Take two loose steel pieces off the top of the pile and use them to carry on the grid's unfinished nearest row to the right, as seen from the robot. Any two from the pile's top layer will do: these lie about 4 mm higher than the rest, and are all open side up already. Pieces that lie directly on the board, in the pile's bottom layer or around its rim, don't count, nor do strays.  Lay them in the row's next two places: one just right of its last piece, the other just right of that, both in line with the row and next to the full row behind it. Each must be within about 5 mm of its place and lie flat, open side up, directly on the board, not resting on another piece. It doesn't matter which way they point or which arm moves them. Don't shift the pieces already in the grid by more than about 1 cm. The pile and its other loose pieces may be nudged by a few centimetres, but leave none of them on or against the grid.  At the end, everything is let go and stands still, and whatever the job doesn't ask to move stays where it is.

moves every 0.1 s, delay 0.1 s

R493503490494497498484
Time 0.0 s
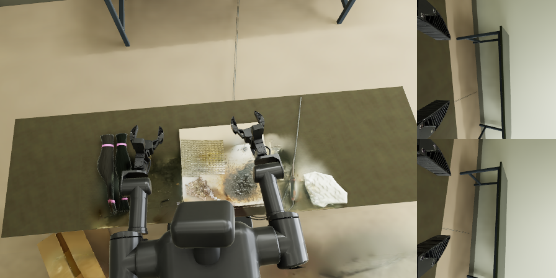C571 R537815395476526593597500525105e565779252 L421818381503528596600501497105e426779237

R486506479488493496484
R475506464481489493471e531493496
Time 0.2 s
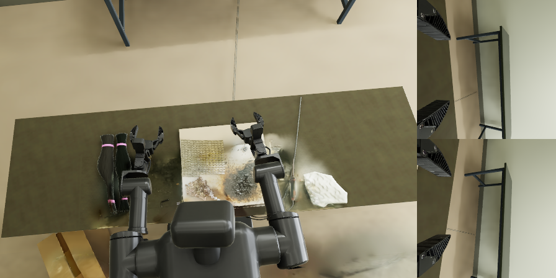C571 R535817391472535589596500529095e568778251 L421818381503528596600501497105e426779237

R468509453475486490479e533491507
R464505450476484488472
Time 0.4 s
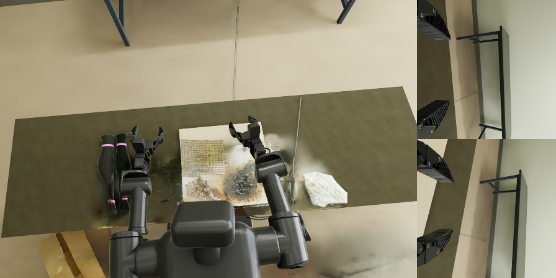C571 R529821380468555577592500538078e573777252 L421818381503528596600501497105e426779237

R464502453478485488481
R465502454478486486473
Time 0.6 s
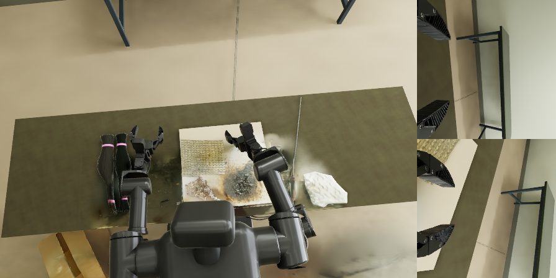C571 R522823369466570562588500548063e575775257 L421818381503528596600501497105e426779237

R465502455479487486481
R462500456481488486472
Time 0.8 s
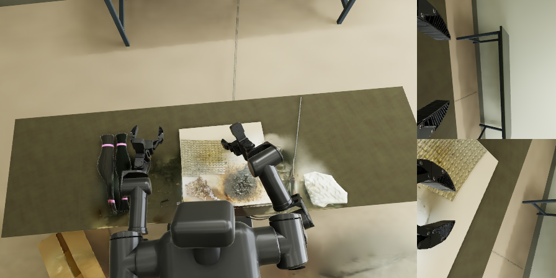C571 R516825359470583546583500555048e573774265 L421818381503528596600501497105e426779237

R463503454482488486480
R471508447479489481472e496467570
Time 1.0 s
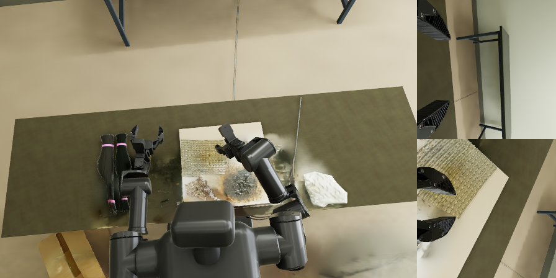C571 R509825353471588538580501560033e572772273 L421818381503528596600501497105e426779237

R467509436476488477480e479466571
R464510427474489475488e465468566
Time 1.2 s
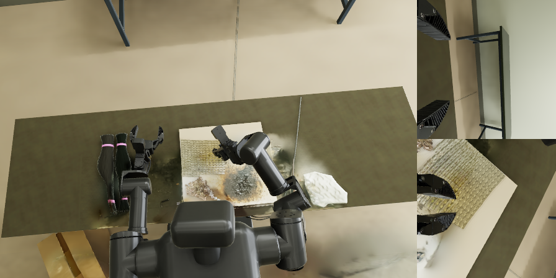C571 R503828346475592529578501563017e571769280 L421818381503528596600501497105e426779237

R463512422472490472500e454468561
R468515426475495474500e455475548
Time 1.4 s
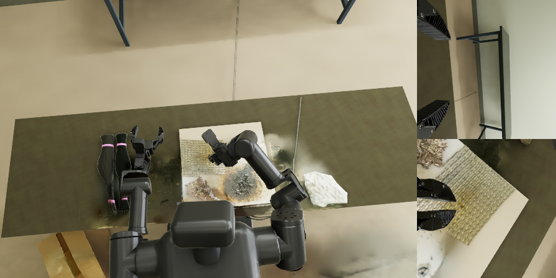C571 R495829337480596518575503567014e566766287 L421818381503528596600501497105e426779237

R477519432479500475500e461480535
R489522451487502481500e474487520
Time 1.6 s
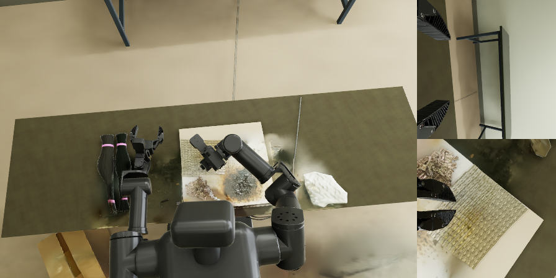C571 R488831324492600503575504566014e560763293 L421818381503528596600501497105e426779237

R496522473496501490500
R500515491500501497500
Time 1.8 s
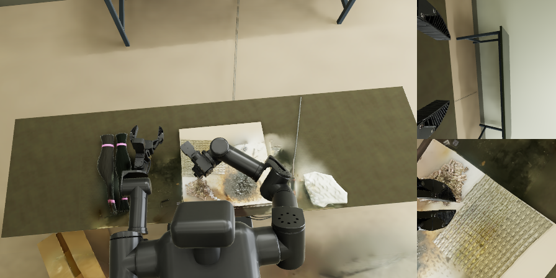C571 R488836318500600500576500565014e557762295 L421818381503528596600501497105e426779237

R499510496e502494507
R500506499e504492509
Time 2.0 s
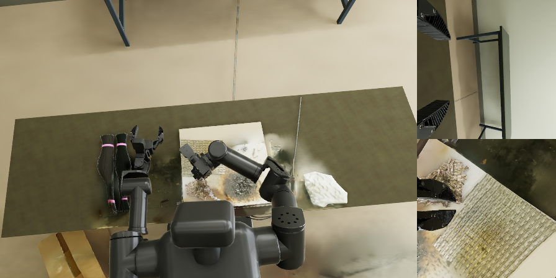C571 R486838316500600499576501564014e557762295 L421818381503528596600501497105e426779237

R503501503
hold
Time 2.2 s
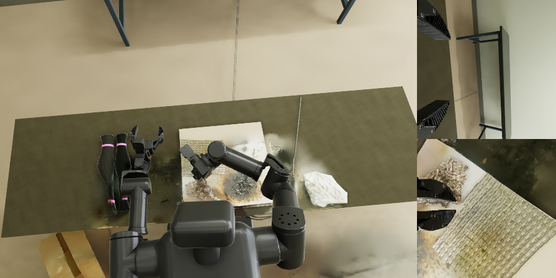C571 R487839317501600500576500565014e557761296 L421818381503528596600501497105e426779237

hold
hold
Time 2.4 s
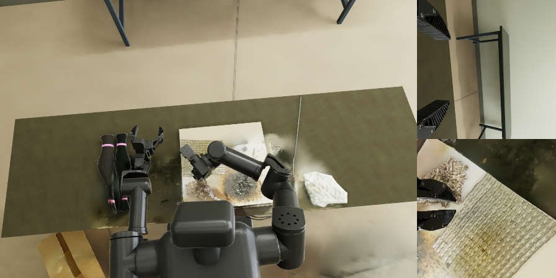C571 R487839317501600500576500565014e557760296 L421818381503528596600501497105e426779237

R502505500500500500485
R503509500499499500485
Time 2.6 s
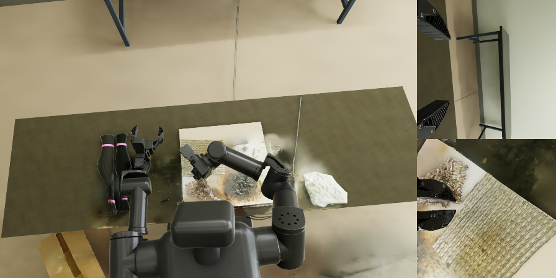C571 R487839317500600500576500565008e558760296 L421818381503528596600501497105e426779237

R504513500499499499492e501493507
R502514500e500492508
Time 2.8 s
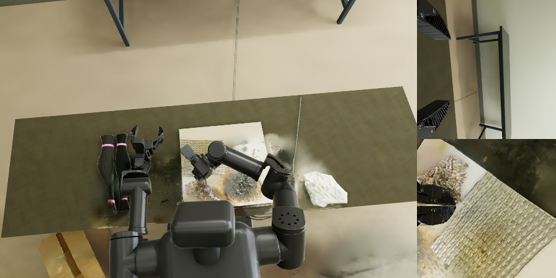C571 R487842317500600498576501565000e558760297 L421818381503528596600501497105e426779237

R503510503
R503508501
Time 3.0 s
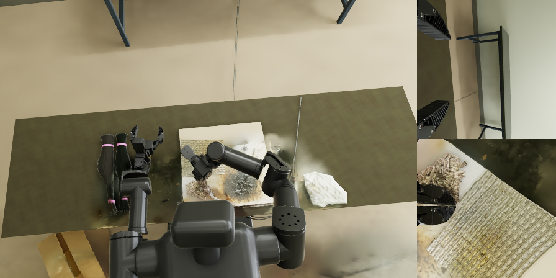C571 R488844317501600499576500566000e558759298 L421818381503528596600501497105e426779237

R500504498
R497501494
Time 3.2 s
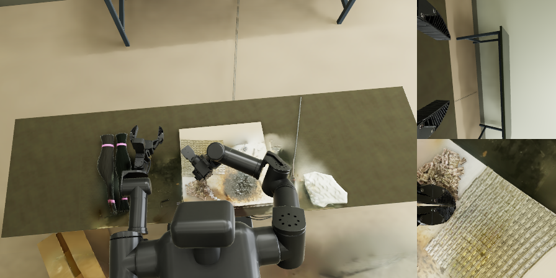C571 R488845318501600500576499565000e557759298 L421818381503528596600501497105e426779237

R496500492e501496504
R495500491e501495505
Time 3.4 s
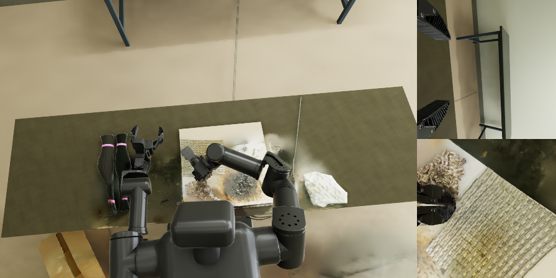C571 R487845316501600499576500565000e558758299 L421818381503528596600501497105e426779237

R498500494
R497500494
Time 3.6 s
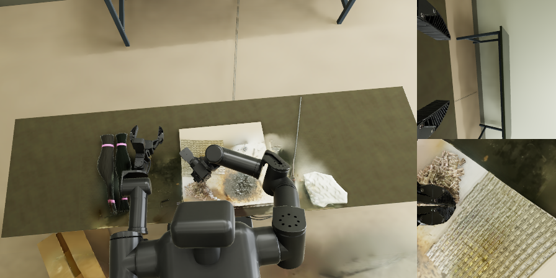C571 R486845315501600500576499565000e558758299 L421818381503528596600501497105e426779237

R499496496
R500492498
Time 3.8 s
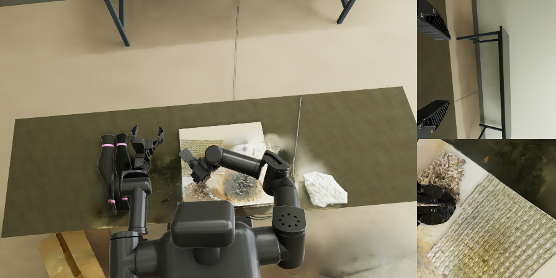C571 R486844314501600499576500566000e558758299 L421818381503528596600501497105e426779237

R495492497500500500530e500492508
R489493495500500500530e495491509
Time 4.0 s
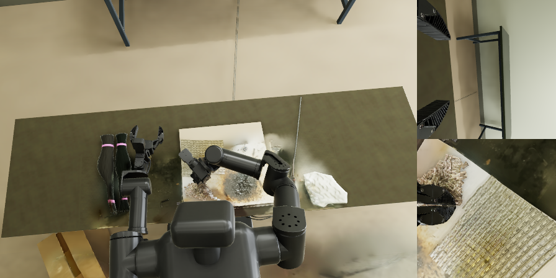C571 R485843313501600499576500565005e558757300 L421818381503528596600501497105e426779237

R479492487501499500524
R470491481501499500509
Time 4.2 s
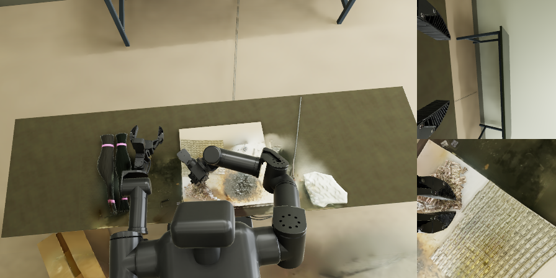C571 R482841312502600500576499565027e555756301 L421818381503528596600501497105e426779237

R464492475
R465494475e473495504
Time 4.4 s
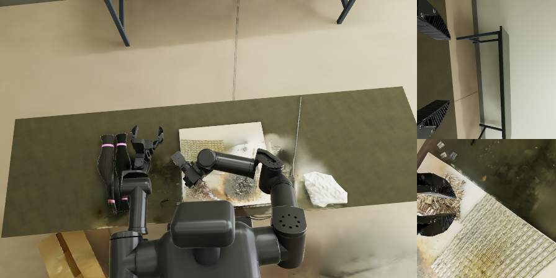C571 R474839307501600500575499566029e551756301 L421818381503528596600501497105e426779237

R474500481e478491507
R484505491
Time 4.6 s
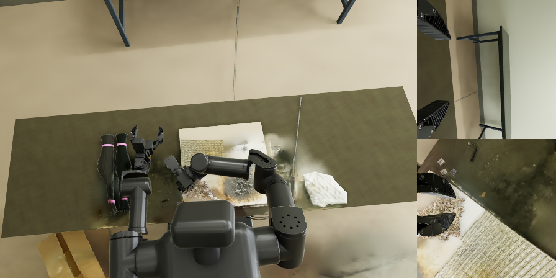C571 R468838302500600499575500566029e546756301 L421818381503528596600501497105e426779237

R494508497
R498507498
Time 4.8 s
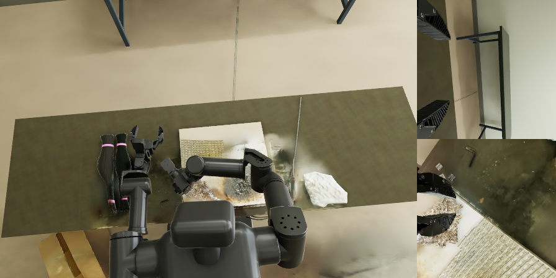C571 R466840302501600500575500566029e544755302 L421818381503528596600501497105e426779237

R501504499e499495505
R500502499e499494505
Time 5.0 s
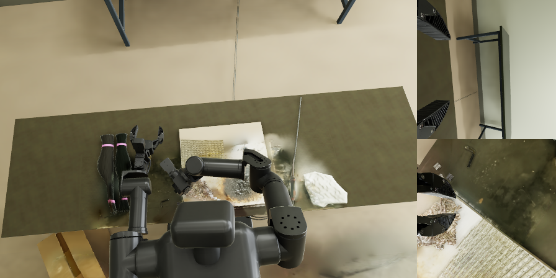C571 R466841301501600499576500565029e544754302 L421818381503528596600501497105e426779237

hold
hold
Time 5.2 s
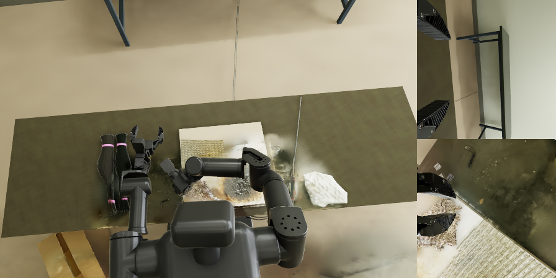C571 R467841302501600500575499566029e543754303 L421818381503528596600501497105e426779237

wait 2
R501501501500501500491
R502502502500502500491
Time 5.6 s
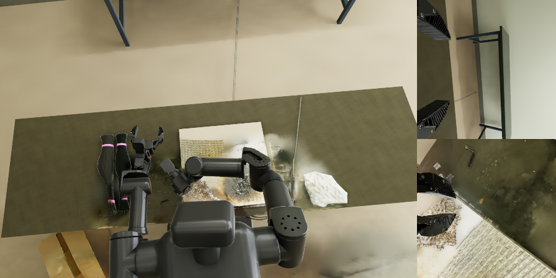C571 R467841302501600500576499565027e544754303 L421818381503528596600501497105e426779237

R503504502499503500493
R502506501
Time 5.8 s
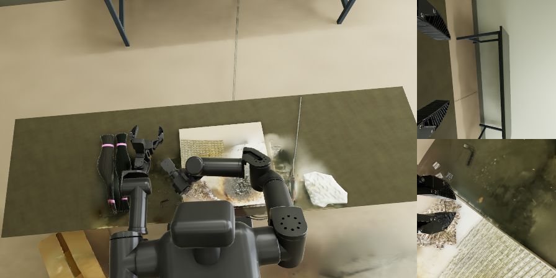C571 R467842302501600499577500564021e544754303 L421818381503528596600501497105e426779237

R501506501e500495504
R501505500e499494505
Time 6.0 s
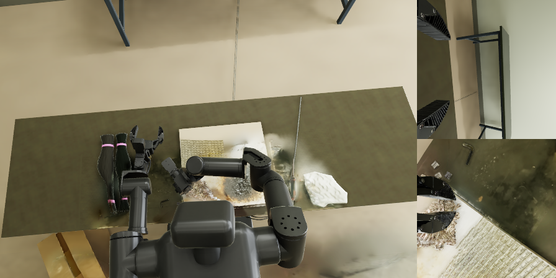C571 R467843302501600498578501563021e544753303 L421818381503528596600501497105e426779237

R501503502
R501502501
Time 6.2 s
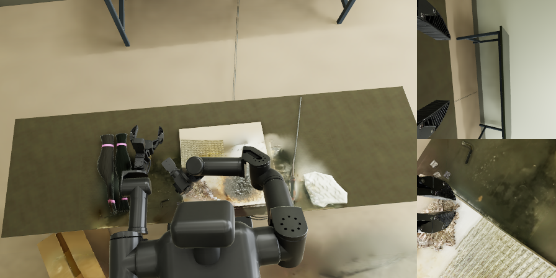C571 R467844302501600499577500563021e544753304 L421818381503528596600501497105e426779237

hold
hold
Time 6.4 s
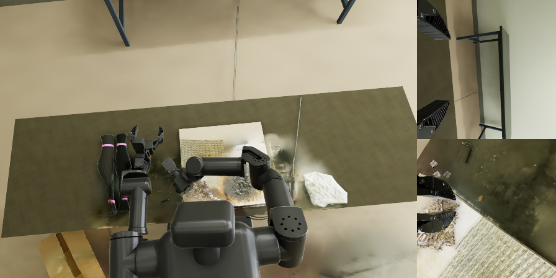C571 R467844302501600499577500563021e543753304 L421818381503528596600501497105e426779237

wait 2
R500501500501500500488
R500501500501500500488
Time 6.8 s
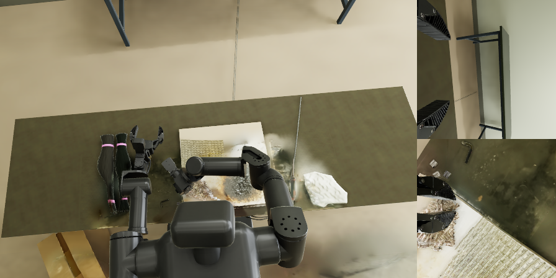C571 R467844303501600500577500563018e544753304 L421818381503528596600501497105e426779237

R500500499500500500491
hold
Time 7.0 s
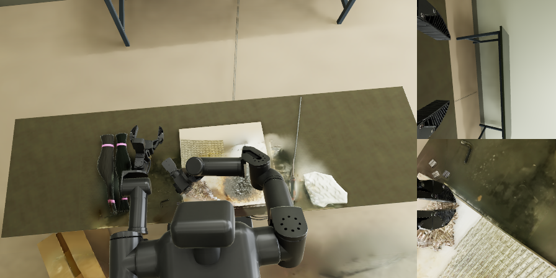C571 R467844303501600500577500563012e544753304 L421818381503528596600501497105e426779237

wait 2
R500497499
R500493499
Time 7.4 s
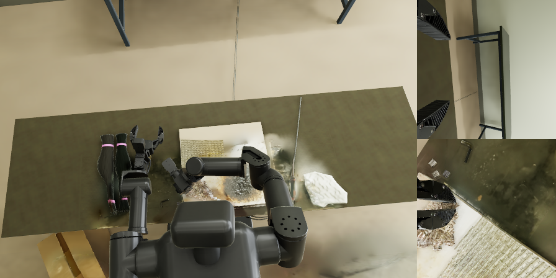C571 R468844303501600500577499564011e544753304 L421818381503528596600501497105e426779237

R502489503500495500500
R505487508500491500500
